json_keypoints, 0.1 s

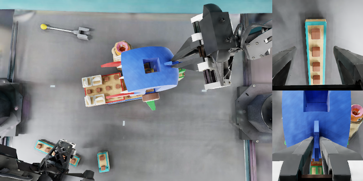R 108 -118 275, -12 72 -69, 98 19 2, 6. L -166 202 54, -2 0 -100, -93 36 2, 51. Camera -13 -23 721, 12 0 -99, 2 -100 0
{"right": {"points": [122.6, -203.4, 358.0, 95.1, -120.0, 275.2, 120.5, -115.1, 275.7]}, "left": {"points": [-164.2, 201.8, 174.1, -199.3, 214.9, 54.7, -133.6, 189.2, 53.4]}}

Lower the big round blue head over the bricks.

{"right": {"points": [125.9, -203.4, 343.6, 100.2, -121.3, 259.4, 119.8, -117.4, 259.5]}, "left": {"points": [-164.2, 201.8, 174.2, -198.7, 214.6, 54.8, -134.3, 189.4, 53.6]}}
